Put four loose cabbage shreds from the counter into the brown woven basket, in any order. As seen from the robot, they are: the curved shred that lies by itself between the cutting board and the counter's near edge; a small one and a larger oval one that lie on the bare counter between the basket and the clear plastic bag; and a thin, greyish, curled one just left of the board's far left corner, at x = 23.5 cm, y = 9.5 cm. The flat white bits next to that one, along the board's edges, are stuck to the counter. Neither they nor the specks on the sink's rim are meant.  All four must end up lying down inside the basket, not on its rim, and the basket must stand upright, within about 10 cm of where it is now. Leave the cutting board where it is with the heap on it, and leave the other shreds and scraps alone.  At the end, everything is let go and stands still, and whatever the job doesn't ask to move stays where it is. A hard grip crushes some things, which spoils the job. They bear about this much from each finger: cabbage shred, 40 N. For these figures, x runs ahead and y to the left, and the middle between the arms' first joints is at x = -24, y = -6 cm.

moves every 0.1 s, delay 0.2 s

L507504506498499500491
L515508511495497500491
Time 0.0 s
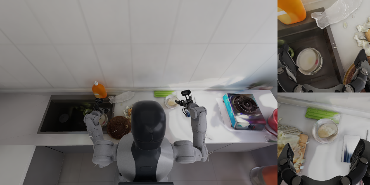C558 R594769412477559577596502526121e614781302 L420798408518561577597500477121e437791292

L530513521489493500463
L540517529484490501467e511497540
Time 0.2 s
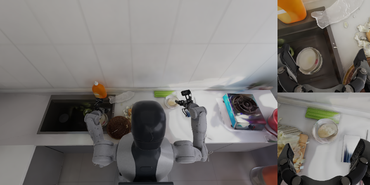C558 R594769412477559577596502526121e614781302 L422800410516564575598499480113e438791294

L548517533481490501460e512492552
L546518532478489502462
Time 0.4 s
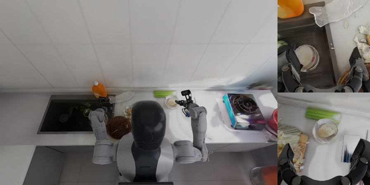C558 R594769412477559577596502526121e614781302 L428805415509573568599498490085e441790301

L545522533479489501460
L543526532481489501473
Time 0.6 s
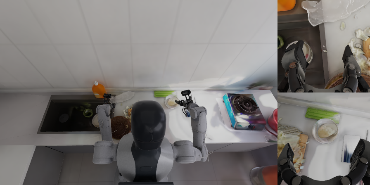C558 R594769412477559577596502526121e614781302 L436811421501584555600498500059e444788313

L532530523485492501487
L530529517490496497500e529480527
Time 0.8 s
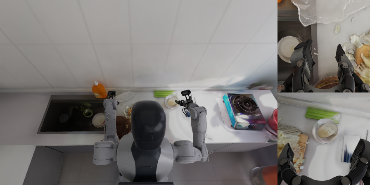C558 R594769412477559577596502526121e614781302 L443817427494590542600502509036e452784323

L511524510496498500500e510490512
L508518505
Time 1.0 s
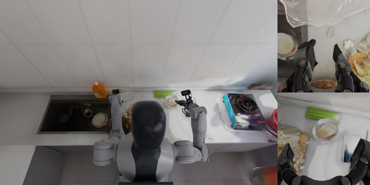C558 R594769412477559577596502526121e614781302 L449823431494593535599501512033e459780329

L502510502
L501504500
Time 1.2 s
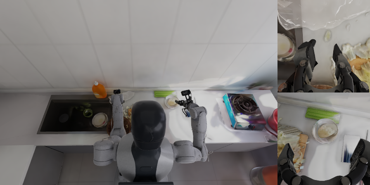C558 R594769412477559577596502526121e614781302 L451826432495594535599501513033e461779331

hold
hold
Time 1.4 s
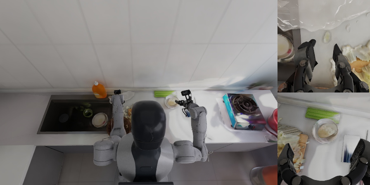C558 R594769412477559577596502526121e614781302 L451828432495594535599501512033e461779331

L502508503500501500500
L503516505500503500500
L502513503499503500500
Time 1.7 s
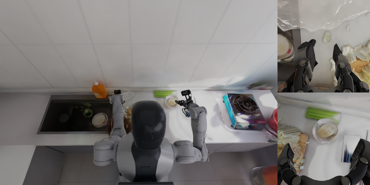C558 R594769412477559577596502526121e614781302 L451829432495594535599501512033e460779331

L500511501
L500511502
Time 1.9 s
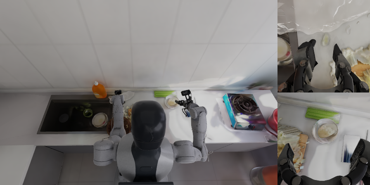C558 R594769412477559577596502526121e614781302 L452832433496594534600501510033e460779331

L500512500
L499509499e492502498
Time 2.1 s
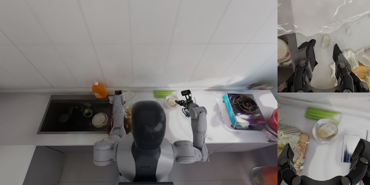C558 R594769412477559577596502526121e614781302 L452834433496594535600501509033e460779332

L499508499e491503498
L498508499
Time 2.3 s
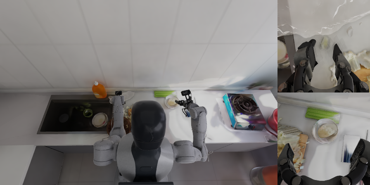C558 R594769412477559577596502526121e614781302 L452836433497594534600500510033e459779331

L500508499
L500507499
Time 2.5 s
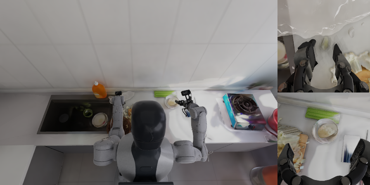C558 R594769412477559577596502526121e614781302 L452837433496594534600501509033e457779331

L500506499
L499506500
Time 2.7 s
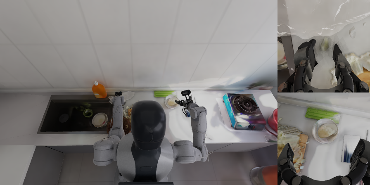C558 R594769412477559577596502526121e614781302 L452838433496594534600501509033e457779331

L499504500
hold
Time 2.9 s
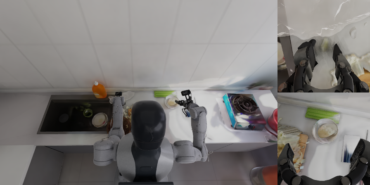C558 R594769412477559577596502526121e614781302 L452840433496594534600501509033e457779331

hold
hold
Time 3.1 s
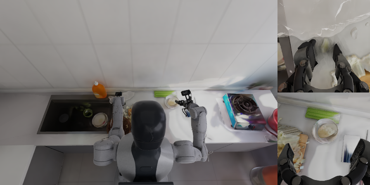C558 R594769412477559577596502526121e614781302 L452840433496594534600501509033e457779331

L500502500
L500503499
L500503499
L500503498
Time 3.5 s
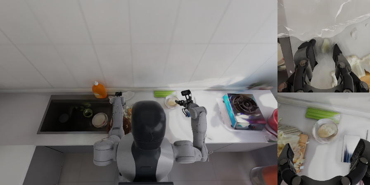C558 R594769412477559577596502526121e614781302 L452840434496594535600501509033e457779331

L500503498
L500503498
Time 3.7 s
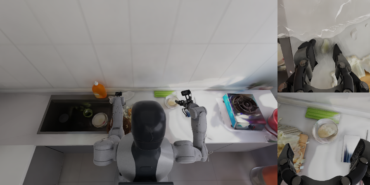C558 R594769412477559577596502526121e614781302 L452840434496594535600501509033e457779331

L500503498
L500503498
L500503498
L500503498
L500503498
L500503498
L500503498
L500503498
L500503498
L500503498500500500477
L500503498500500500477
L501502497499500499485
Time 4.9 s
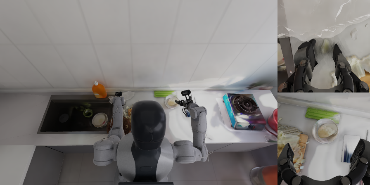C558 R594769412477559577596502526121e614781302 L452840434496593535600501510025e457779331

L501501498499500500493
L500501498499500500494
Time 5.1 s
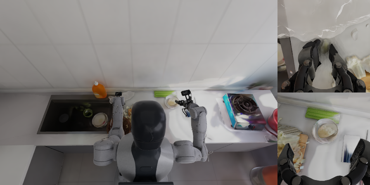C558 R594769412477559577596502526121e614781302 L452840434496594535600501510016e457779331

L500501498500500500494
L500493498
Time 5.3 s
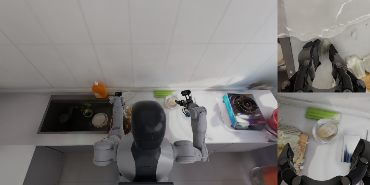C558 R594769412477559577596502526121e614781302 L452840434496594535600501510016e457779331

L501485499
L501471502
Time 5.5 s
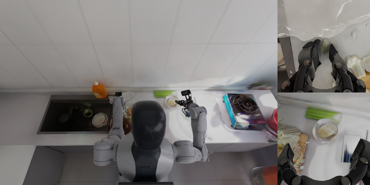C558 R594769412477559577596502526121e614781302 L452840433496594534600501510016e457779331

L502463502
L501465502
